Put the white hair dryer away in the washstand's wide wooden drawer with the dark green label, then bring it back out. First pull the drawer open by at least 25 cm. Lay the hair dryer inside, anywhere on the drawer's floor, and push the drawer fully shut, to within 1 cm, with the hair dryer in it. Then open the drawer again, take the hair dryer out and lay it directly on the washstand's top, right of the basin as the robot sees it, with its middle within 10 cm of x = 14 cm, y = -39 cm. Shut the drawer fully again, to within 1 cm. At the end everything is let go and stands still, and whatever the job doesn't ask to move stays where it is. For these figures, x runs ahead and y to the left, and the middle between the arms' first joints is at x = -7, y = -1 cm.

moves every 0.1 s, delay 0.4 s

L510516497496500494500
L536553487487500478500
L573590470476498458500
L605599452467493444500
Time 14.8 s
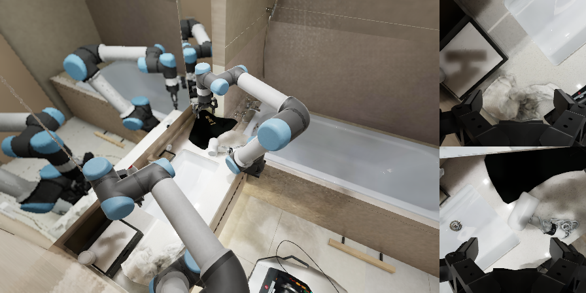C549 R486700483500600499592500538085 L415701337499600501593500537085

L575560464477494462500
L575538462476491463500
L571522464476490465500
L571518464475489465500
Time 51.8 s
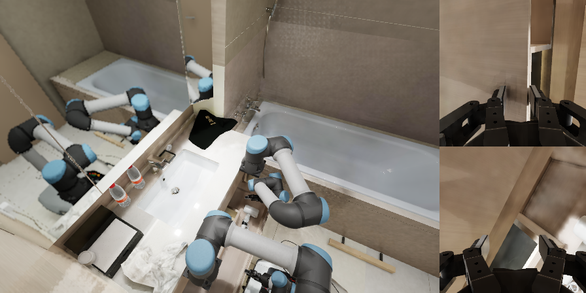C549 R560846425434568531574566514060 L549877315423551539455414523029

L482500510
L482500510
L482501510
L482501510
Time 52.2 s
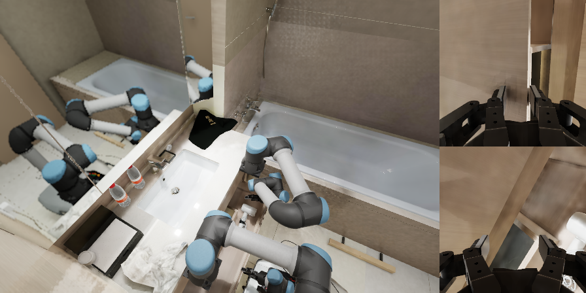C549 R560846425434568531574566514060 L544877317423551539455414523029

L482501510
L482500510
L482500510
L482500510
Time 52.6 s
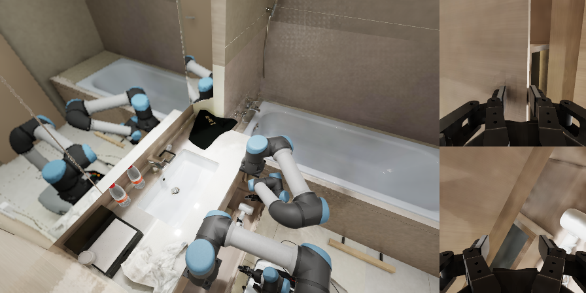C549 R560846425434568531574566514060 L539877320423551539455414523029

L482501510
L482501510
L482500509
L482500509
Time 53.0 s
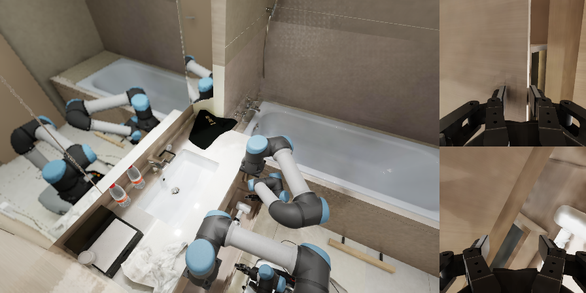C549 R560846425434568531574566514060 L533877323423551539455414523029

L482500509
L482500510
L482500510
L482500510
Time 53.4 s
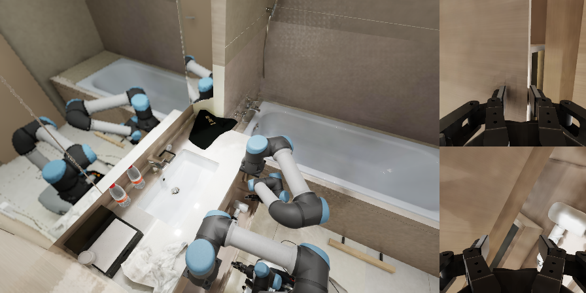C549 R560846425434568531574566514060 L528877325423551539455414523029

L482500510
L482500510
L482500509
L482500509
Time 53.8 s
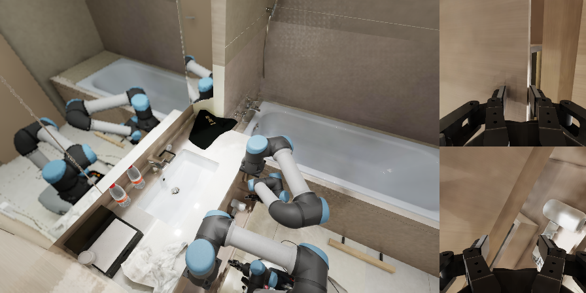C549 R560846425434568531574566514060 L523877328423551539455414523029

L482500509
L482500510
L482500510
L482500510
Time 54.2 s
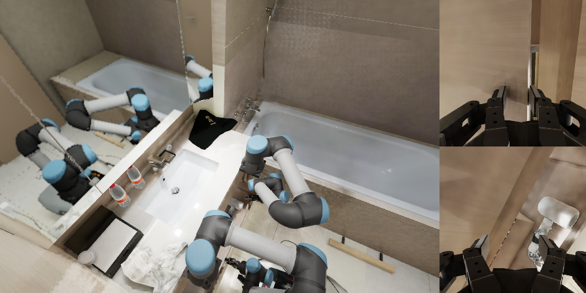C549 R560846425434568531574566514060 L518877331423551539455414523029

L482500509
L482499509
L482499509
L482499510
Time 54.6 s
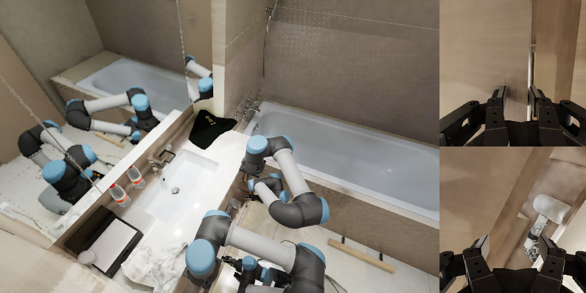C549 R560846425434568531574566514060 L512877334423551539455414523029

L481500509
L481500509
L482499509
L482499509
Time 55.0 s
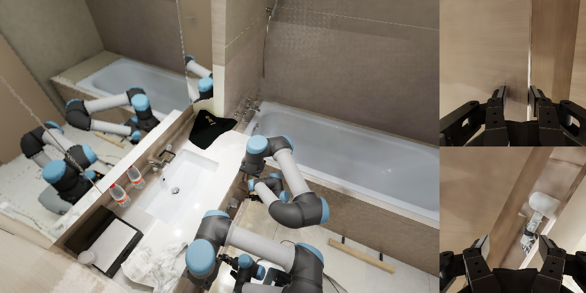C549 R560846425434568531574566514060 L507877336423551539455414523029

L482499509
L482500509
L483499509
L487499507
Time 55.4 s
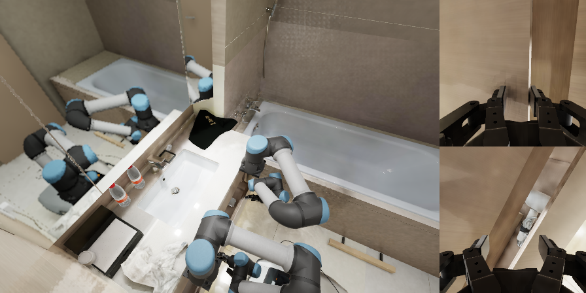C549 R560846425434568531574566514060 L502877339423551539455414523029

L488499506
L488499506
L488500506
L488499506
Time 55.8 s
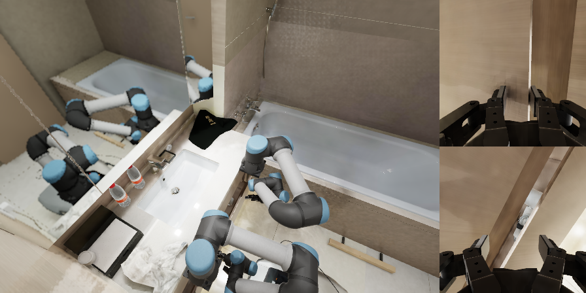C549 R560846425434568531574566514060 L497877341423551539455414523029

L488499506
L489499505
L490500505
L491499504
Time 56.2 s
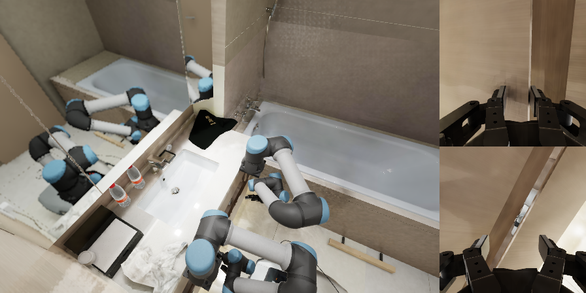C549 R560846425434568531574566514060 L494877343423551539455414523029

L491499504
L491499504
L492500504
L492499504
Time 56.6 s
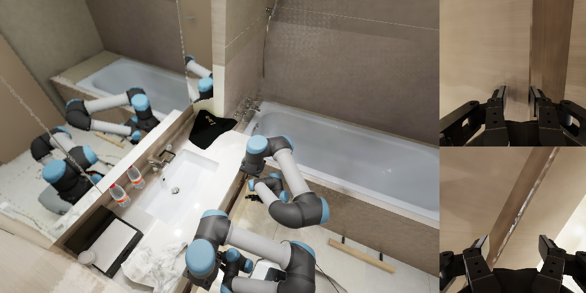C549 R560846425434568531574566514060 L491877344423551539455414523029

L493499503
L494499503
L494499503
L494499503
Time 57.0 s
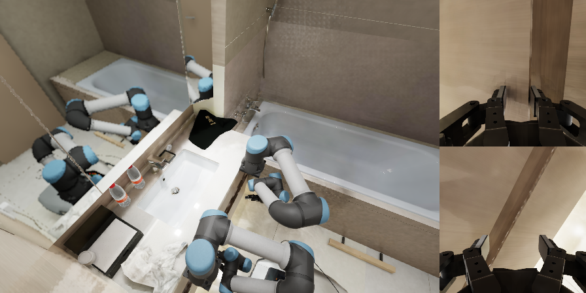C549 R560846425434568531574566514060 L490877345423551539455414523029

L494499503
L494499502
L494499502
L493499502
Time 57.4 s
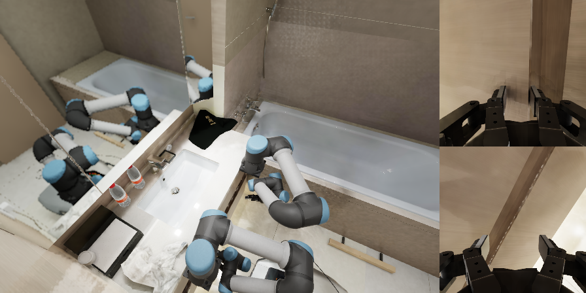C549 R560846425434568531574566514060 L489877346423551539455414523029

L494499503
L494499503
L494499503
L494499502
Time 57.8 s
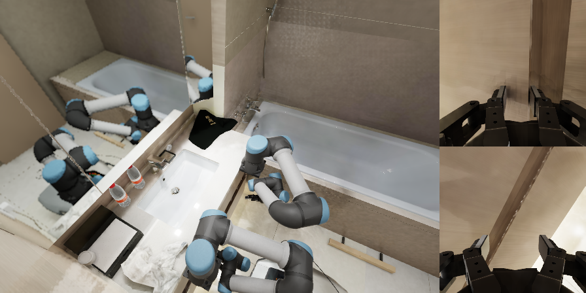C549 R560846425434568531574566514060 L488877346423551539455414523029

L494499502
L494499502
L495499502
L496499502
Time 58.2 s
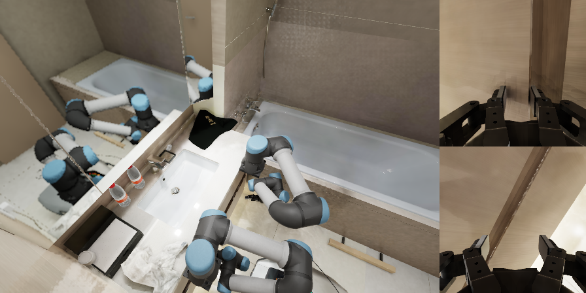C549 R560846425434568531574566514060 L487877347423551539455414523029

L497499501
L497499501
L497499501
L497499501
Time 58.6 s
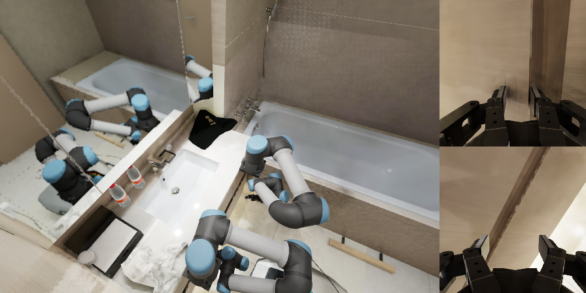C549 R560846425434568531574566514060 L486877347423551539455414523029

hold
hold
hold
hold
hold
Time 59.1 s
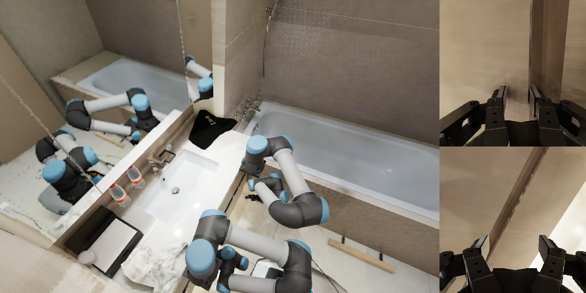C549 R560846425434568531574566514060 L485877347423551539455414523029

L503500499
L505500497
L510500495
L514501493
L518501491
L519502491
L520502490
L519502491
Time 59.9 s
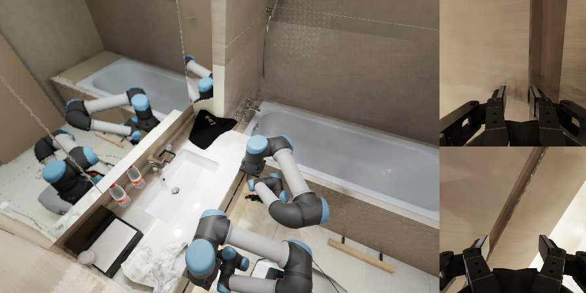C549 R560846425434568531574566514060 L487877346423550539456413523029

L519502490
L519502491
L520502491
L519502491
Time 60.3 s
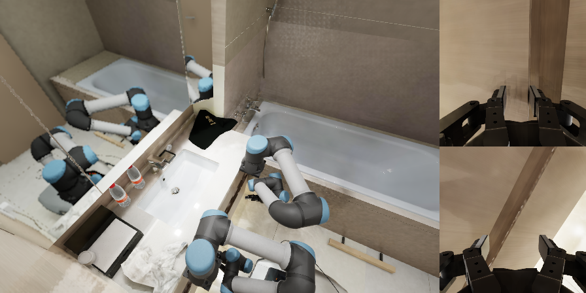C549 R560846425434568531574566514060 L492877343423550539456413523029

L519502491
L519501490
L520501490
L519501490
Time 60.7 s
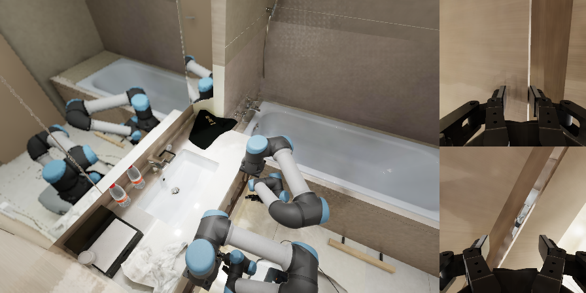C549 R560846425434568531574566514060 L498877341423550539456413523029

L519502491
L519502491
L520502490
L520501490
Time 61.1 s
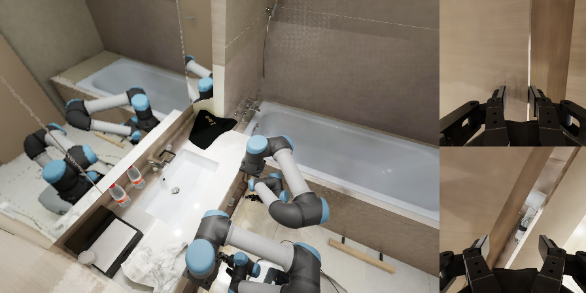C549 R560846425434568531574566514060 L503877338423550539456413523029

L520501490
L519501490
L519501490
L519501490
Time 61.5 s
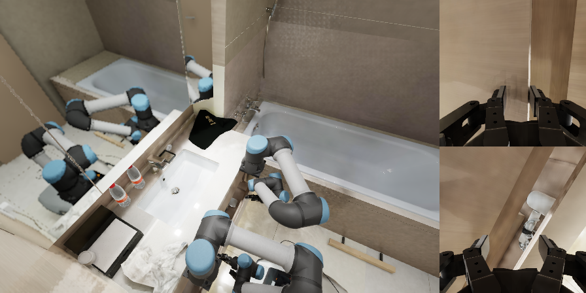C549 R560846425434568531574566514060 L508877335423550539456413523029

L519501490
L519501490
L519501490
L519501491
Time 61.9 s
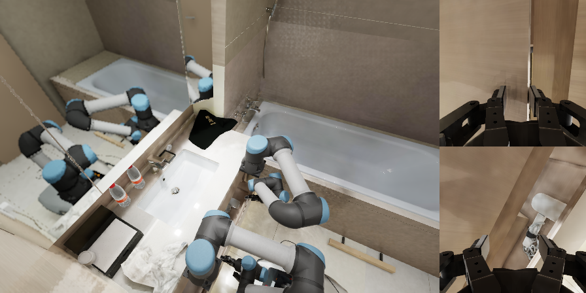C549 R560846425434568531574566514060 L513877333423550539456413523029

L520501490
L520501490
L520501490
L519501490
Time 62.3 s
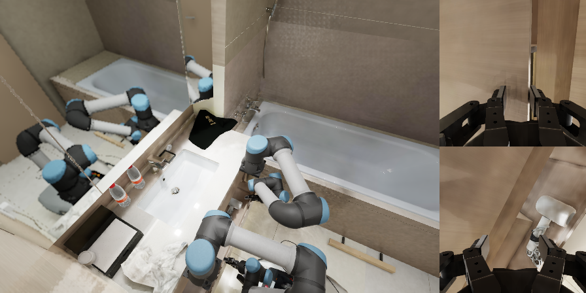C549 R560846425434568531574566514060 L519877330423550539456413523029

L519500490
L519500490
L519500490
L519500490
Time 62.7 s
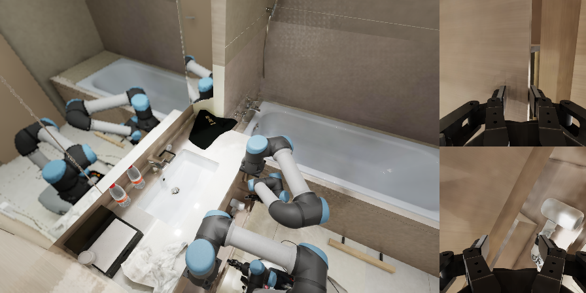C549 R560846425434568531574566514060 L524877328423550539456413523029

L519500490
L519500490
L519500490
L519500490
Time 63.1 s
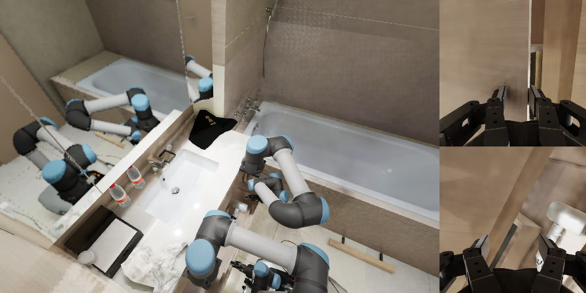C549 R560846425434568531574566514060 L529877325423550539456413523029

L520500490
L520500490
L520500489
L519500490
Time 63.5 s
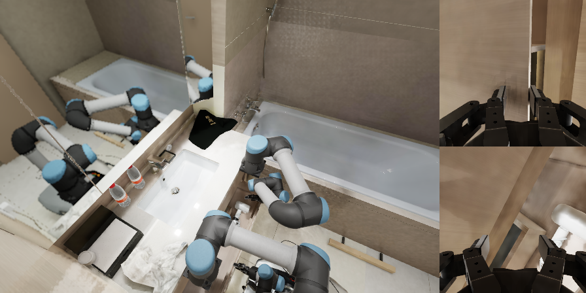C549 R560846425434568531574566514060 L535877322423550539456413523029

L514500492
L513500493
L512499493
L513499493
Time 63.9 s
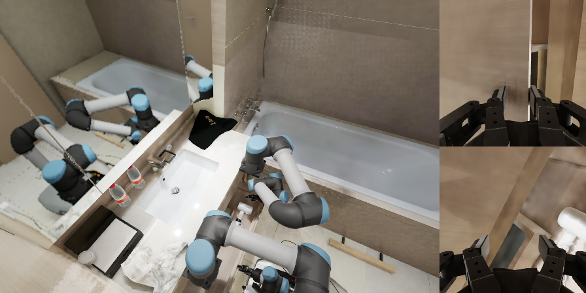C549 R560846425434568531574566514060 L540877319423550539456413523029

L513499493
L513500493
L512499493
L511500493
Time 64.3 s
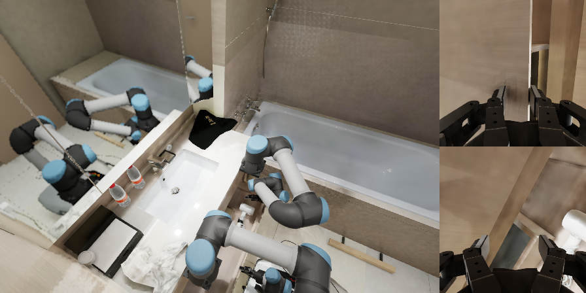C549 R560846425434568531574566514060 L543877318423550539456413523029

L511499494
L511500494
L510499495
L509499495
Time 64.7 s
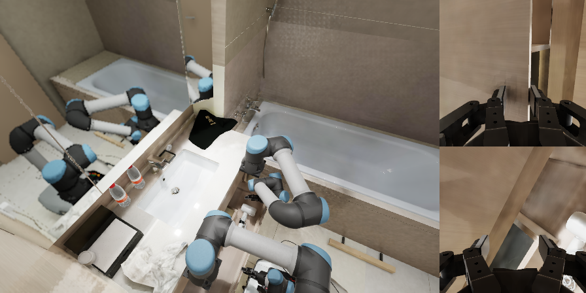C549 R560846425434568531574566514060 L546877316423550539456413523029

L508499496
L508500495
L507500496
L507499496
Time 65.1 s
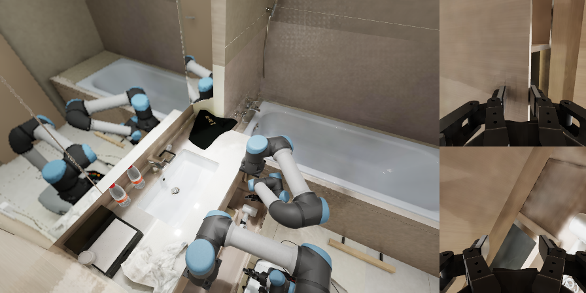C549 R560846425434568531574566514060 L548877315423550539456413523029

L507499496
L507499496
L507500496
L507499497
